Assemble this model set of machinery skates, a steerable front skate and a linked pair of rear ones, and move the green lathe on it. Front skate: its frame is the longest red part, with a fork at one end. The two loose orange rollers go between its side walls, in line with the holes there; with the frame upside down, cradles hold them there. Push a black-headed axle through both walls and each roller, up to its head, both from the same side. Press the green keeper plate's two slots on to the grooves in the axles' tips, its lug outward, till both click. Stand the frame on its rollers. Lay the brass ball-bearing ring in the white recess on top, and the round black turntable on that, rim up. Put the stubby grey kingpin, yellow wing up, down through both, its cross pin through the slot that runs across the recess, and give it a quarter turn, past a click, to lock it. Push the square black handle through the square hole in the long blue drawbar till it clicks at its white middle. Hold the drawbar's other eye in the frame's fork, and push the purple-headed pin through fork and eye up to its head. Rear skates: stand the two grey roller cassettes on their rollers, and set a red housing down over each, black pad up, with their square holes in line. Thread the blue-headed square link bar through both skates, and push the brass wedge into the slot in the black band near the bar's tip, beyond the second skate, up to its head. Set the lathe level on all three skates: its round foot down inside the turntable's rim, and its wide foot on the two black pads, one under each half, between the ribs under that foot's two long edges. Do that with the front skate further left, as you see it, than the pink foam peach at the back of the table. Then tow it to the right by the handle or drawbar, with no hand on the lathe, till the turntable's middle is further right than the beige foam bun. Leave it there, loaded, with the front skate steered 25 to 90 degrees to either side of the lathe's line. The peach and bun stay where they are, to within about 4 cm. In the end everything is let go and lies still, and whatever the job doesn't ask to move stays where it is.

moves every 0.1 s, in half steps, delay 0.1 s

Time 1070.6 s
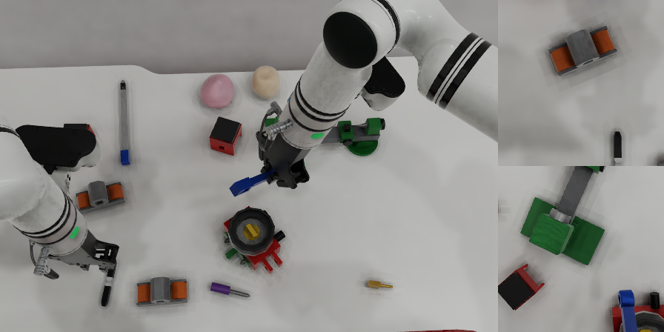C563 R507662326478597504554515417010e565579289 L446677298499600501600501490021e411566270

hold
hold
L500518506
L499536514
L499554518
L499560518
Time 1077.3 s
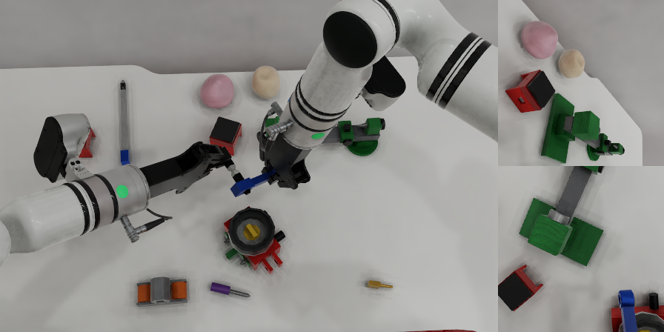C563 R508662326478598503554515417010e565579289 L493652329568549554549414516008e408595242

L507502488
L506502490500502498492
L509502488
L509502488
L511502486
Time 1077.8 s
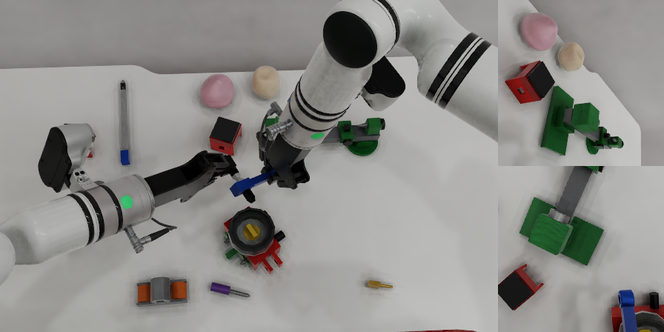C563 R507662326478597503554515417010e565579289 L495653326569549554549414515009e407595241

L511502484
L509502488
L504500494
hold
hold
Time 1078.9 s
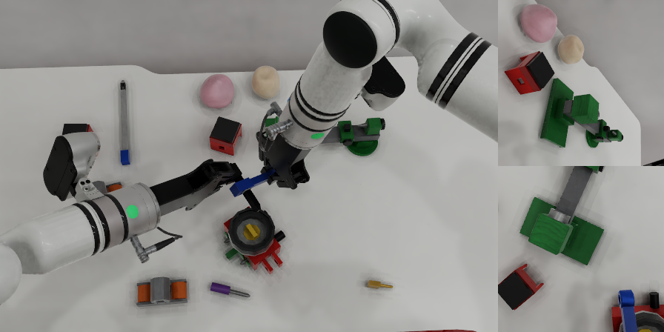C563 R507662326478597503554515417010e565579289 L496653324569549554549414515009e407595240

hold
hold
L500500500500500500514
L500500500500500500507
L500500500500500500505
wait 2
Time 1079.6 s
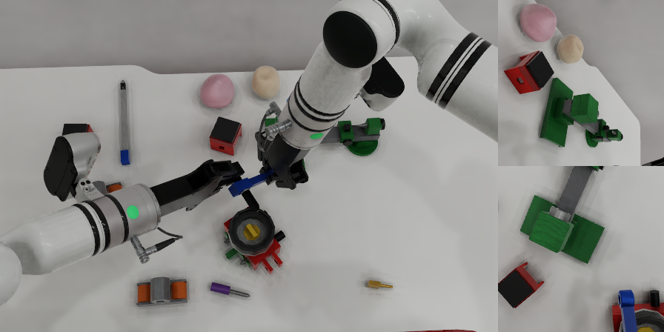C563 R507661325477597503554515417010e565579289 L496653323569549554549414515016e407595240

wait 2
L492496496
L484490489
L477484481
L471480477
L471478469
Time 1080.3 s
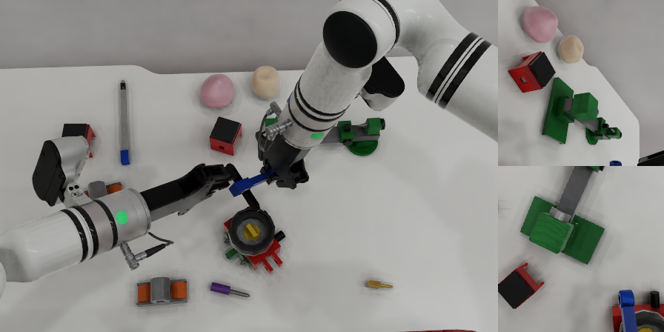C563 R507661326478597503554515417010e565579289 L493651320569549553549414515016e404592237

L475480469
L479484471
L485488485
L489492485
L491490486
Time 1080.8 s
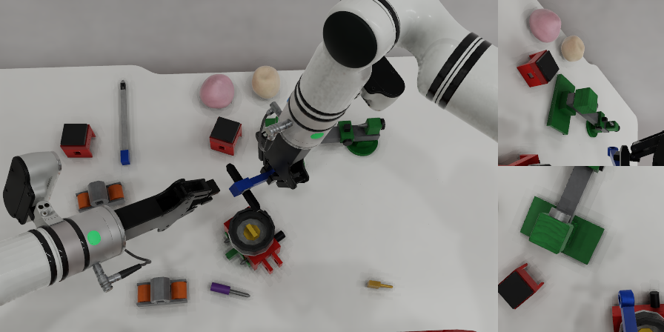C563 R507661326478597503554515417010e565579289 L489647314569549553549414515016e400589230

L491492486
L492492490
L493494488
L493492488
L493492488
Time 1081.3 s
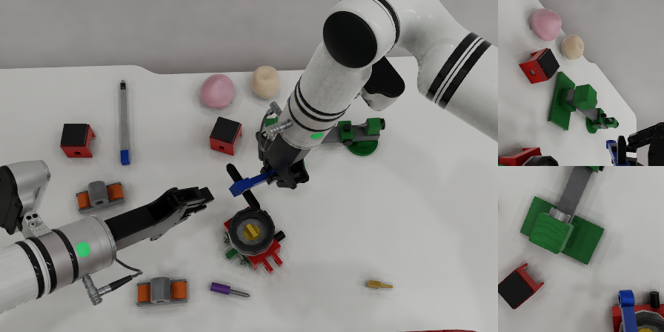C563 R507661326478597503554515417010e565579289 L487646310569549553549414515016e399587227

L494494494
hold
hold
hold
hold
R505500486506488500491 L496508498505508512510
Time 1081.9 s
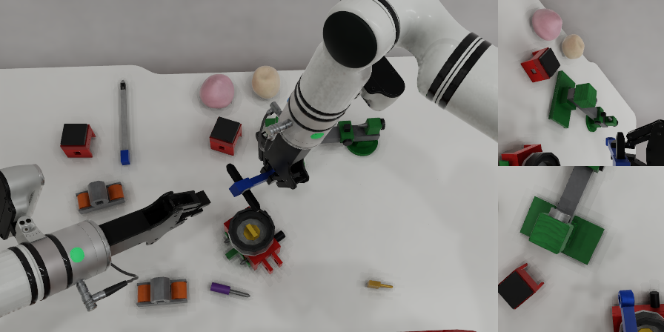C563 R507661326478597503554515417010e566579288 L486645309569549554549414515016e398586225

R509500472510476500491 L494516496513518523510
R516500461512470499491 L494518494517524527507
R518500457514466497491 L492522492513524527500
R518500453514464497491 L490522492513524529500
R518500453512464497491 L490520494515526527500
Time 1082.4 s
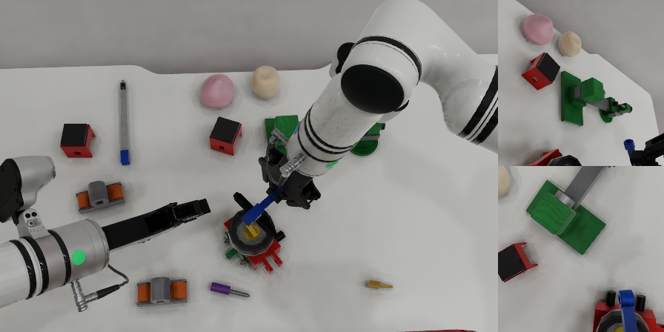C563 R510662316478597508574522437010e575582287 L484649308566558547567426495025e396582231

R518500455512464497491 L492520494515528527500
R518500455514464497491 L492522494511526525500
R520500455514464495491 L492522494513528525500
R518502453514464495492 L490522494513528525500
R516510455514464495492 L490522494511528523500
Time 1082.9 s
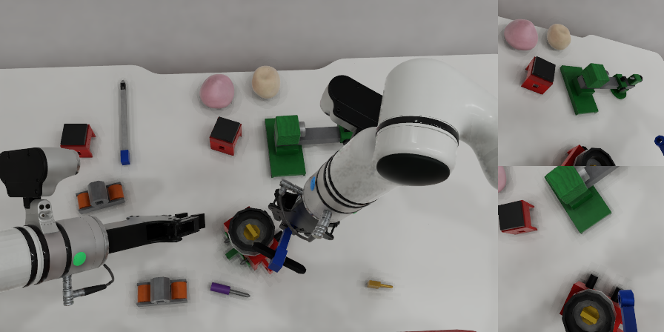C563 R514662306478597513590525464010e583584285 L483654306564566540577443471025e396579237

R518516455512464495492 L492520494511530523500
R514524461512464495492 L492520494511530521500
R511532466514464495492 L492520494511532521500
R509538470514464495492 L490522492509530520500
R507542472512464495492 L490522494509530518500
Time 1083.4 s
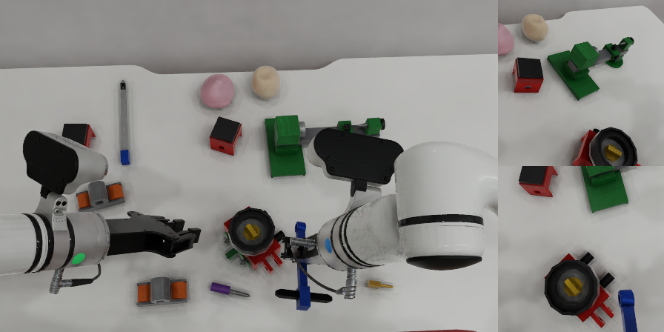C563 R518667297479596518598522498010e587586282 L481659304560574530574462444025e397576244

R505544476512464493492 L490522494511532519500
R503546476512466493492 L492520494509532516500
R503544476510466492491 L494520492509534516500
R505546476510466492491 L492522494507532516500
R505546480512466493491 L492522492507534514500
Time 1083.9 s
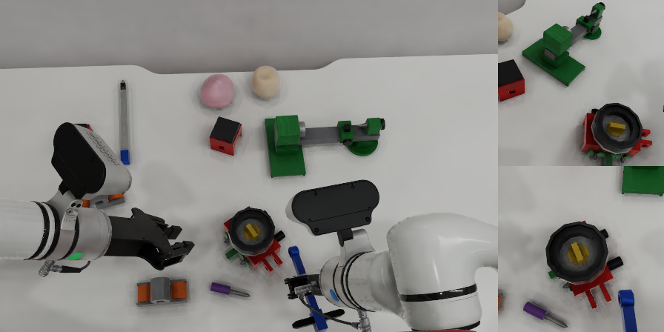C563 R520678292479595523594513531010e588590279 L478664302555581520558480421025e399575250

R505546476512464491491 L494520494507534512500
R503548482512464491491e499538470 L494520492505534512500
R499548486512466491491e500544464 L494520492505534512500
R494542496506482494492 L494520494505534512500
R486534507502492498492 L494522494506536510500
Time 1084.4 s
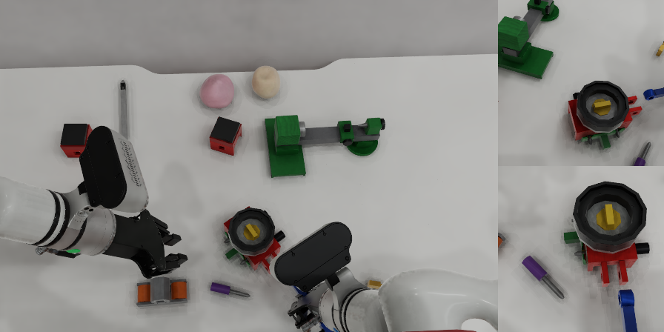C563 R521690288480594528581500559010e587597274 L476669300550586509532492406025e403576256

R489518512e497522478 L494520494506536508500
R494506504e507524474 L494522492506536508500
L494522492506536508500
L496522492504536508500
L498520494502536506500
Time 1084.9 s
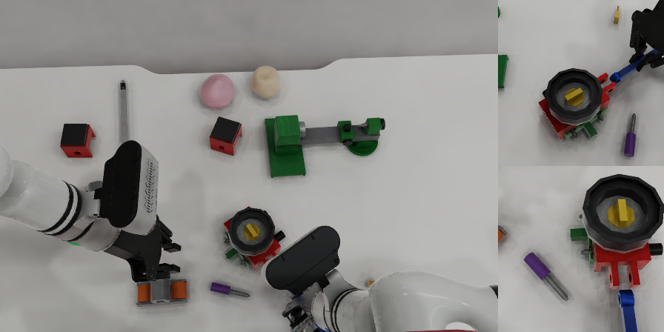C563 R519693290480594528580499561010e586601271 L474674299545589499499499400025e408578261

Re507516480 L500518494502532504500
Re507518476 L500514496502520504500
L502512496500510502500
L504514498
L504516498500504500500
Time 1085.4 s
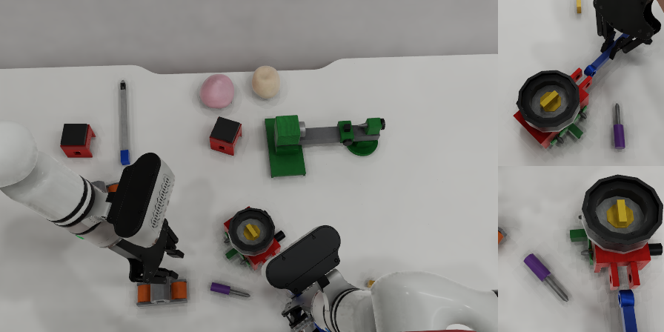C563 R519693290480594528580500560010e587603268 L474678298541591492479500402025e412580265

L506516498
Re505514478 L504510498
Re505514480 L502506500
hold
hold
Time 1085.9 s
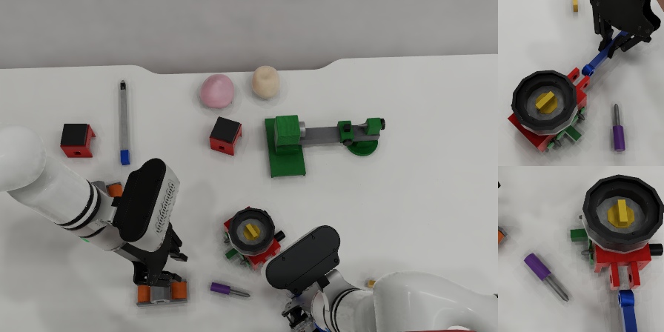C563 R519693290480594528580500560010e587604266 L475680297541591491478501402025e414582265

hold
hold
L512514497
L526526493
L541538488
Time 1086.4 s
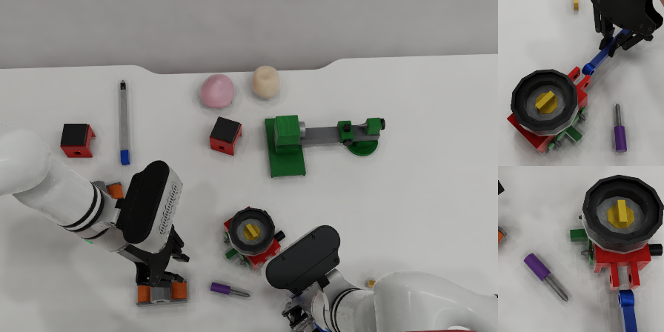C563 R519693290480594528580499560010e587604266 L477682297541591491478501402025e415583266

L544542490
L532530491
L522526495
L518528497
L518528495
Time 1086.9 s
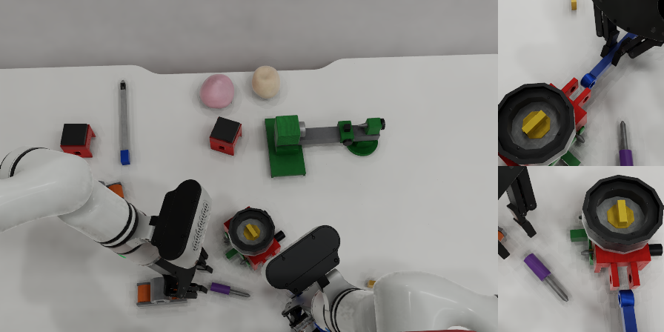C563 R519693290480594528580499560010e587604266 L484690295541591491478501403025e421588267

L512516499
L506514498
L506516498
L508516498
L504510498
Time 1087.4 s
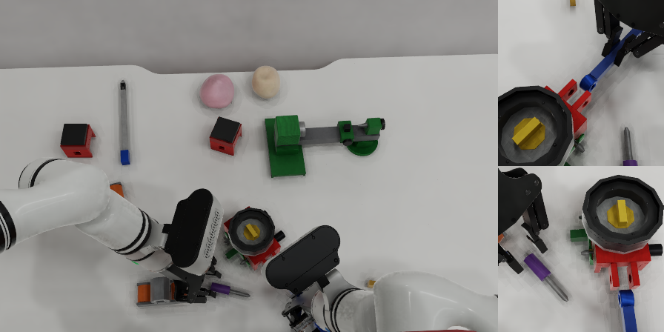C563 R519693290480594528580499560010e587604266 L487695295541591491478501403025e425592267

L504510498
L504512498
L504512498
L504508498500500502491
L502506500500500502491
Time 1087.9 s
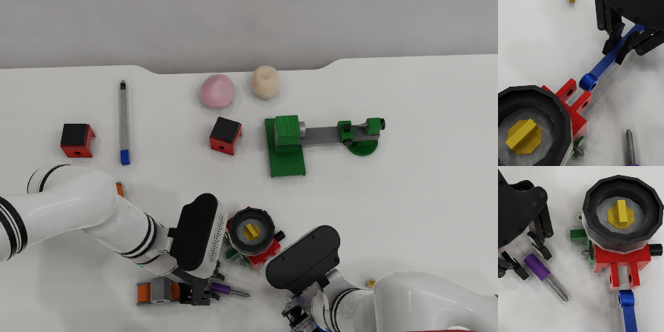C563 R519693290480594528580499560010e587604266 L488697294540591491478500402023e427593267

L502502500502502500477
L502502500500500500482
L500502498500500500488
L500500498500500500488
L500500498500500500488
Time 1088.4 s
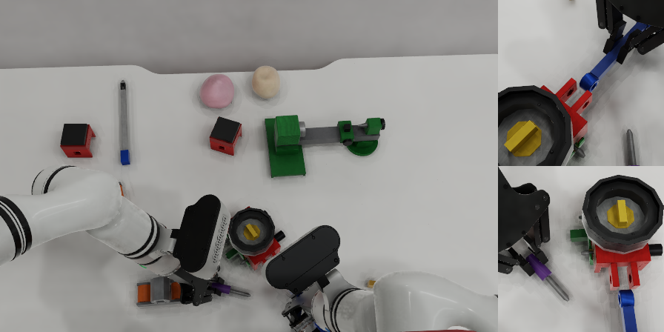C563 R519693290480594528580499560010e587604266 L489698294540591492477501403012e427593267

hold
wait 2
L498484500
L500470500
L502470498496492498490
L504478496492484496490
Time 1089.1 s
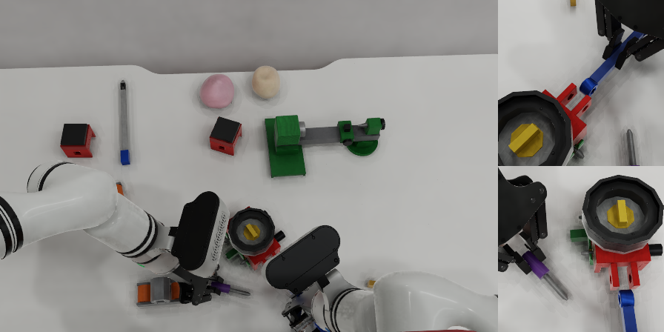C563 R519693290480594528580499560010e587604266 L489694294541591492479500402012e425592267

L506484496488474493490
L508488496486468491490
L508492496486468489490
L508492496486468491490
L508492494484468491490
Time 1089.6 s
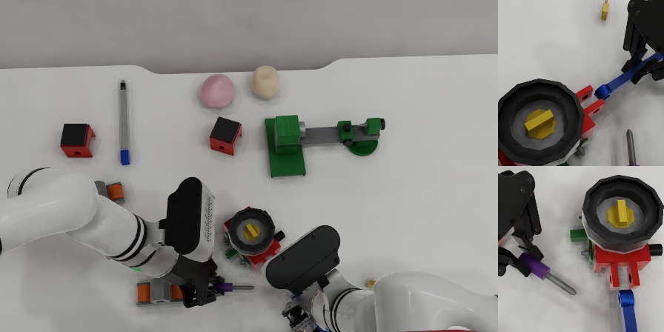C563 R519693290480594528580499560010e587604266 L490692293548588492503490401012e421592264

L510492494484468489490
L508494494482468491490
L510496496482470491490
L512496497480470489490
L510498494480468489490
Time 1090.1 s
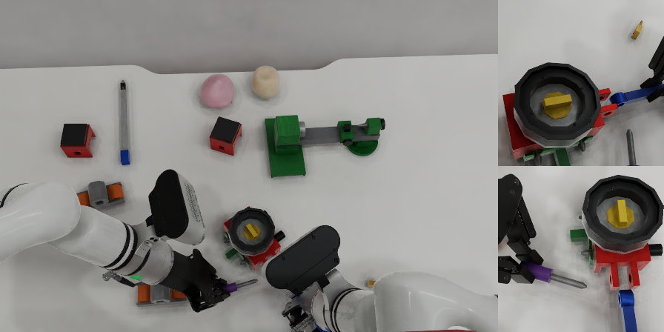C563 R519693290480594528580499560010e587604266 L492690291556583494529474408012e419594259

L510498496478470491490
L512500499478470491490
L514500501478470489490
L512504501478472489490
L512506505488482493490
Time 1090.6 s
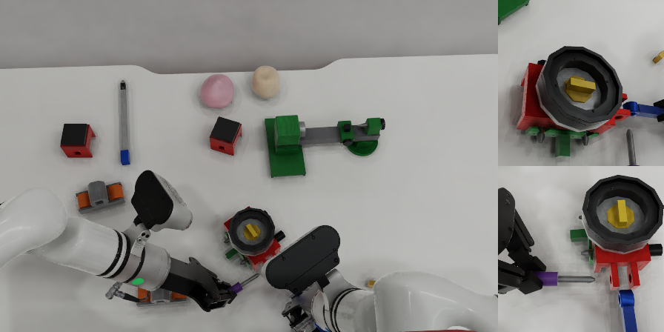C563 R519693290480594528580499560010e587604266 L494691291564577495549454425012e419597256

L514508507496494498490
L514508507
L512508509
L510504506
L508500504
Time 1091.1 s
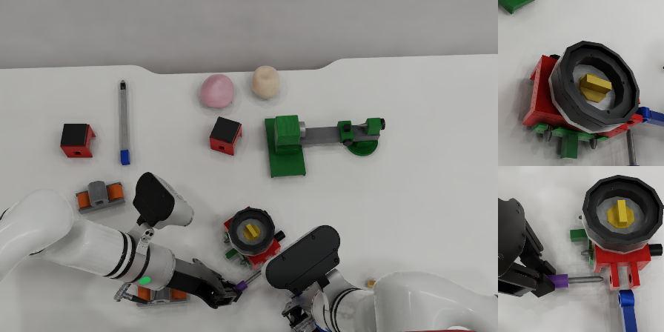C563 R519693290480594528580499560010e587604266 L496693292565576496552451430012e423600256

L506496502
L504496502
L504496502
L504496502
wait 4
R496498506
R493498512
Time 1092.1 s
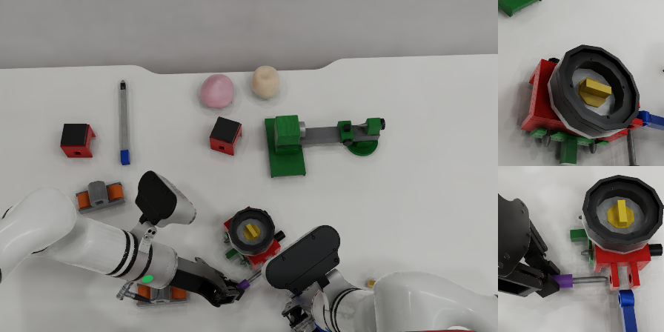C563 R519693290480594528580499560010e587604266 L497693292566575496552451430012e423600257

R494500510
R494500508
R492500510
R492498510
R492500510498498502491
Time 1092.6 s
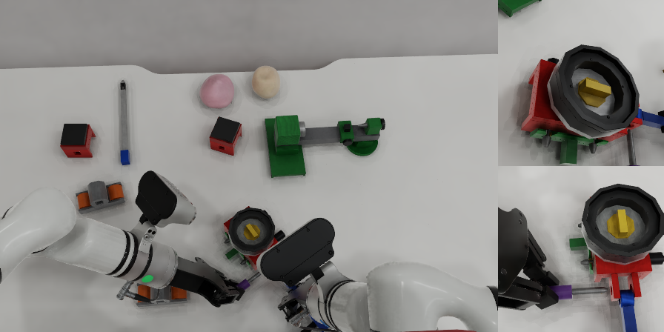C563 R517693292480594528580499560010e586604267 L497693292566575496552451430013e423600257

R490500510
R494498510
R498498506
hold
hold
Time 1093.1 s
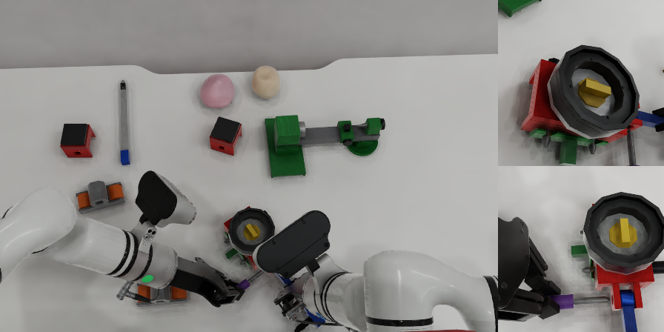C563 R516693294479594527579500561010e585603268 L497693292566575496552451430013e423600257

hold
L504500502
L508500504
L512500507
L512500509498498502490
L512500511
L512502511
L512502509
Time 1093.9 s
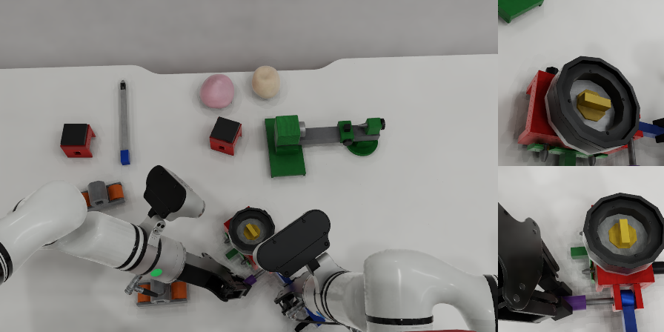C563 R516693294479594527579500561010e585603269 L499693294565576495552450431013e425599259

L512500509500500502490
L512500509
L512502509
L508502504
hold
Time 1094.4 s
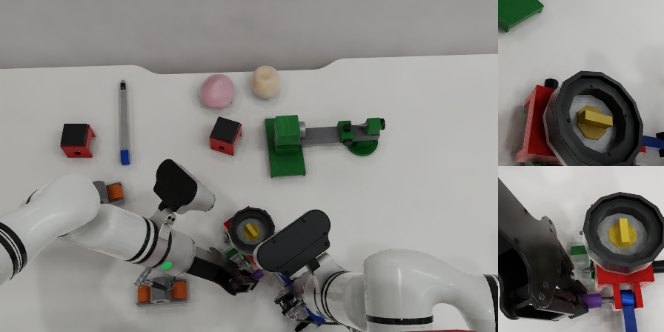C563 R516693294479594527579500561010e585603269 L502693296565576495553451431012e428599261

hold
hold
L500502500500500500514
L500502500500500500507
L500500500500500500505
hold
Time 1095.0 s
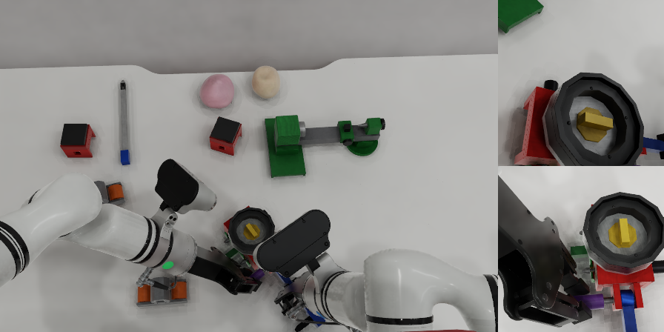C563 R516693294479594527579500561010e585603269 L502693296565576495553451431020e428599261

hold
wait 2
L490502492
L481502485
L475506481
L477506481
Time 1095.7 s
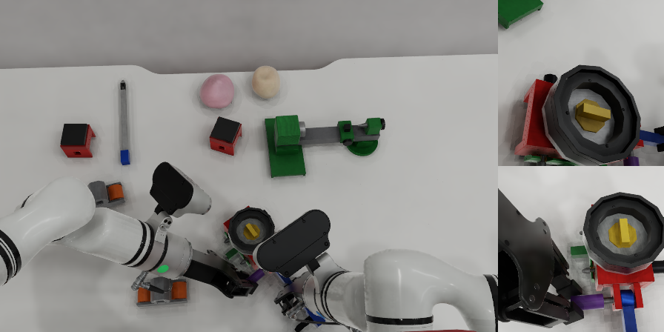C563 R516693294479594527579500561010e585603269 L500693295565576495553451431020e427600260

L489508487500502502480
L500510494500502502480
L510508502500500500490
L516504507
L517500513
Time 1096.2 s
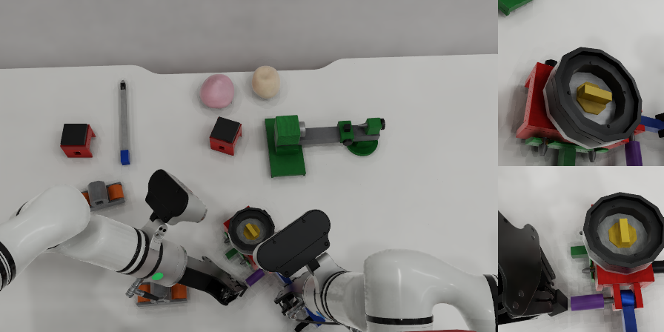C563 R516693294479594527579500561010e585603269 L499694293564576495553451431000e426600259

L517498513
L512500509
L506500502
L492498494
L481494487
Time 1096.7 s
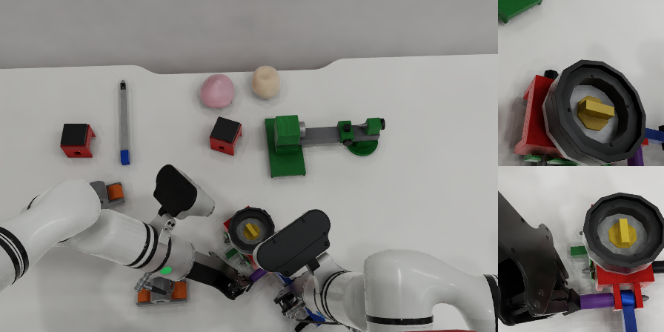C563 R516693294479594527579500561010e585603269 L501694294565576495552451430000e426599259

L461480486
L446466488
L438456489
L438452489
L454462494
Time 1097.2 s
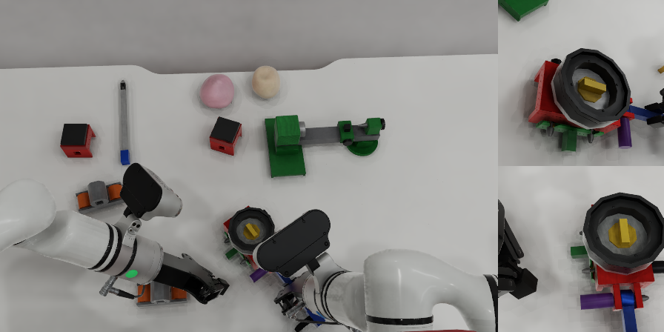C563 R516693294479594527579500561010e585603269 L491686292565576495553451430000e417596256

L468474495
L486488495
L494496498
hold
hold
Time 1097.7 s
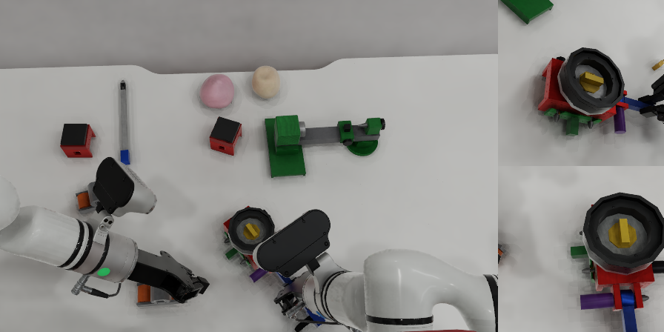C563 R516693294479594527579500561010e585603269 L485682291564576495553451430000e410591253

L498484500
L494468502
L469460513510502502500
L449462520518502503500
L449474518516500503500
L447478516514498503500
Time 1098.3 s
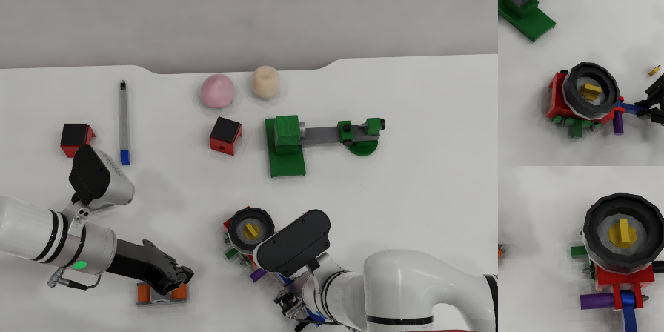C563 R516693294479594527579500561010e585603269 L479674294564577500552457427000e405586251

L443472522518500503500
L433472525520500505500
L457482516512500503500
L457482514510498502500
L447476518516500503500
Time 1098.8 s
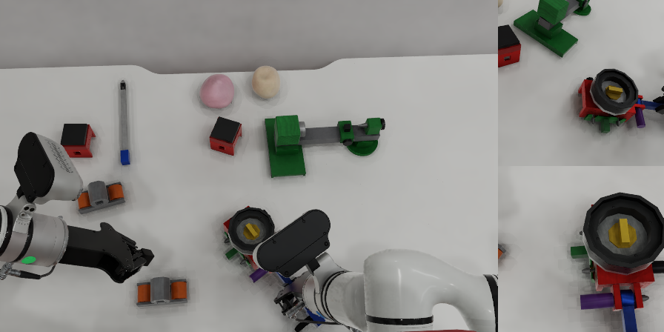C563 R516693294479594527579500561010e585603269 L467668298562578510553468421000e399582244

L431472525520500503500
L457482514510500502500
R500502502500498500491 L455484514510498502500
R498502504500496498491 L447476518516500503500
R500504508502496498491 L431472523518498505500
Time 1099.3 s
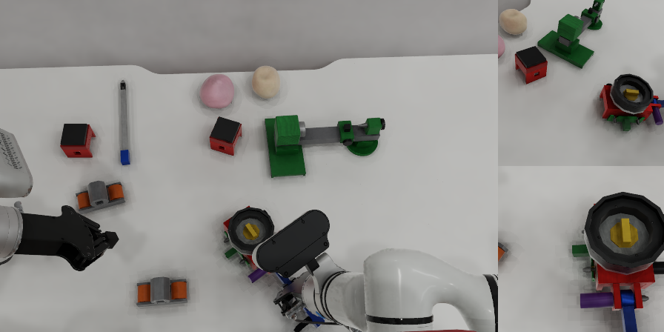C563 R516693294479594527579500562010e585603269 L454662303561577520552481417000e396578238

R502502508 L455484514510498502500
R500502510500492500491 L455484514512498503500
R497502514500488500491 L445476518516500505500
R495502518500488500492 L437474521516498505500e491482484
R491500522500484500492 L449480518512498503500
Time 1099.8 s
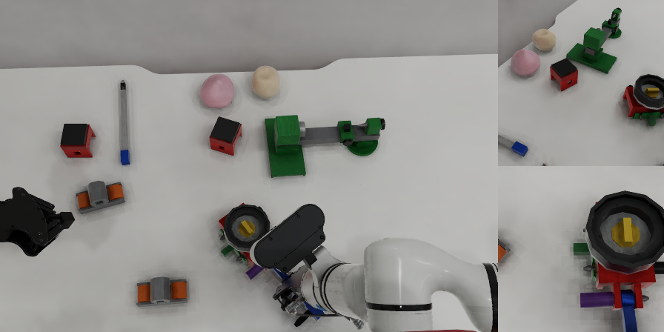C563 R515694296477594526574500567010e585601271 L441656308558575531552494415000e394576233

R489500526500482500492 L457484512510498502500
R487500529500480500492 L476492507506500502500
R487500531500480500492 L490498502
R487498533500480500492
R487498533500480500492
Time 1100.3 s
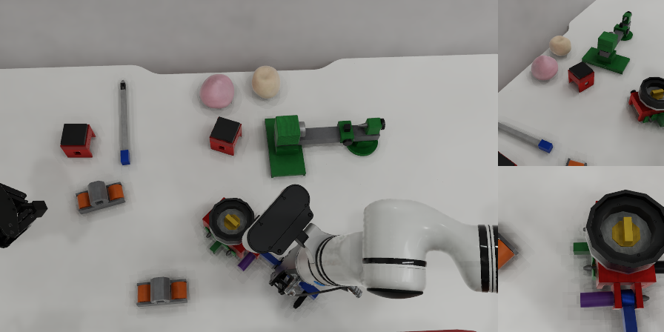C563 R512694302473594521561500579010e583596277 L434654310557574535553500415000e393574231

R485500533502480500492e485484515
R485500533502480502492e483488513
R485502533502480504492
R484502535504480506491
R484504535504482508491
